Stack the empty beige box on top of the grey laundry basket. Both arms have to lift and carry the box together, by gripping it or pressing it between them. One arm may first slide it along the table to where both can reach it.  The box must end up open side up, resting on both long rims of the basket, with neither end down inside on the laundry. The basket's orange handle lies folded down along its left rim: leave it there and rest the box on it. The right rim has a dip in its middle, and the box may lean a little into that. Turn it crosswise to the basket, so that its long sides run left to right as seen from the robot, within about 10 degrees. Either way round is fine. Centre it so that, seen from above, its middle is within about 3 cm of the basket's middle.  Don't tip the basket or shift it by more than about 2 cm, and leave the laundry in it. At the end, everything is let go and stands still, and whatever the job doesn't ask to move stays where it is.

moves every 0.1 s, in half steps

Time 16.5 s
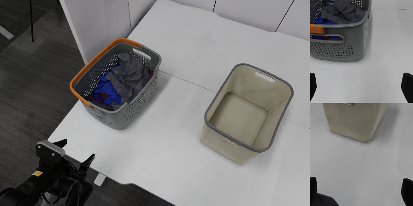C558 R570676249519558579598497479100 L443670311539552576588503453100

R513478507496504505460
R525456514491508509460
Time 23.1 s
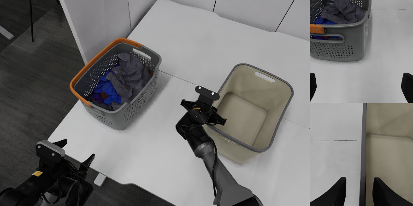C558 R555683360543568560584494446030 L443670311539552576588503453100

R525534534
R516518521
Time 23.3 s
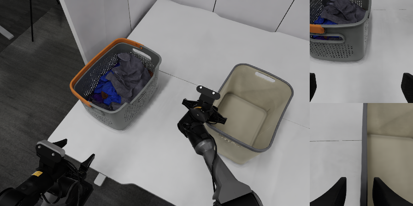C558 R556686362543568559584494446030 L443670311539552576588503453100

R510506511
R506500503502500499470
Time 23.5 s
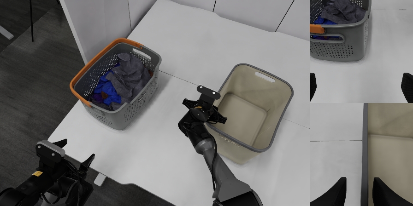C558 R557687363543568560584494446023 L443670311539552576588503453100

R506498503502500499470
R505498502501500502484
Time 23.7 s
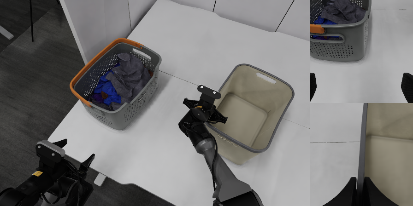C558 R557686363544567560584494446007 L443670311539552576588503453100

R504500500500500500493
R503500501500500500493
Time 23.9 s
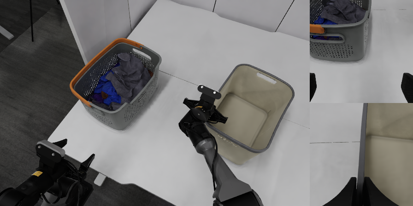C558 R557686363544567560584494445007 L443670311539552576588503453100

R500500500500500500493
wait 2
R500494491500492500493 L514480506500508500460
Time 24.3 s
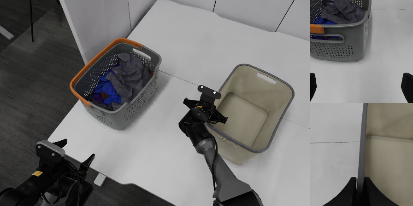C558 R557687363543567560584494446007 L443670311539552576588503453093

R498488483500484500493 L529462512498516501460
R497486472500476500493 L545442521499522503460
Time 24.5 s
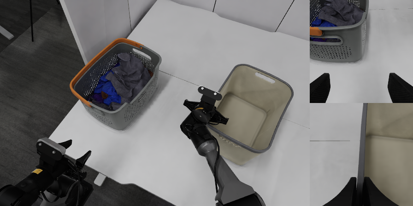C558 R557686361541568561586494449007 L444668311541553574587503450061

R496484466500470500493 L557432527501526502473
R489484467502468499493 L557434527502526499486
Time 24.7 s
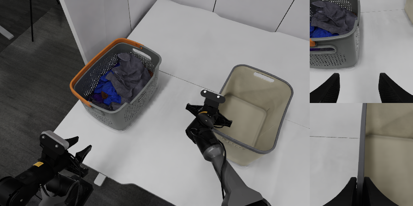C558 R559686358537568563589494454007 L448662313545554571583504444043

R487482466502466499494 L560438532502526499500
R480482463504464500494 L561440538501524497500
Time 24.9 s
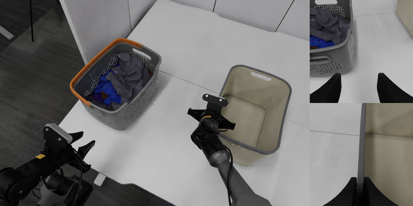C558 R559686355533569565592494461006 L452658315550554568579504439041

R476482463504462500494 L562440540501524497500
R476480458505460502494 L565442542501524497500
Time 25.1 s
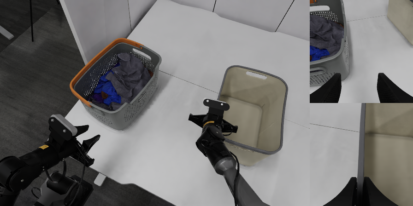C558 R558687351527569567595493469006 L457653318554554564575504434041

R475480457505460502494 L567446546501522497500
R477478456505462502494 L568452548501522497500
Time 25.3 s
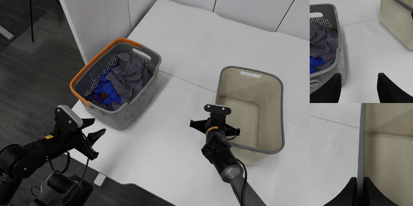C558 R558687347520570569597493478006 L462649322558554561571503429041

R477478451506462503494 L569456550501520497500
R477478449506462503494 L571460553503520496500
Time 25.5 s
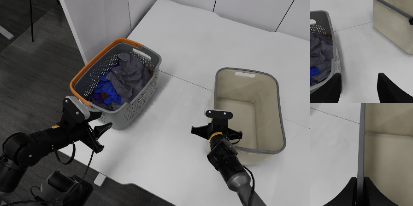C558 R557686343514570570599494487006 L467646326561554557567503425041

R478478446506464503494 L569462554502518495500
R478478450507466505494 L572468555502518495500
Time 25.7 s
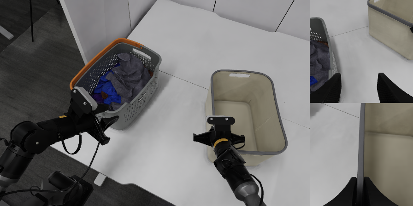C558 R557686338507570571600494496006 L472643330564554554563503422041

R478478455507470505494 L573472557502516495500
R479478461509472504494 L573476557500516496500
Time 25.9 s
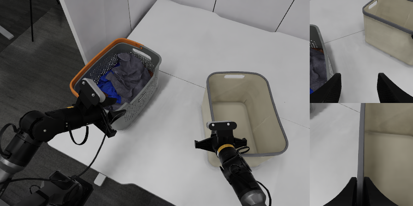C558 R556686334501571571600494504006 L477642334567553551560502420041

R480478466509478504494 L573482557500514496500
R481478469509480504494 L575488557500514496500
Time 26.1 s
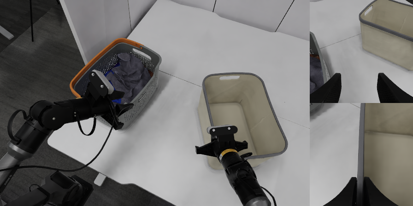C558 R555686331496570571599495510006 L483640339569553548556501417041

R485478472507482505494 L575490556502512495500
R488480473507484505494 L575496557503512496500
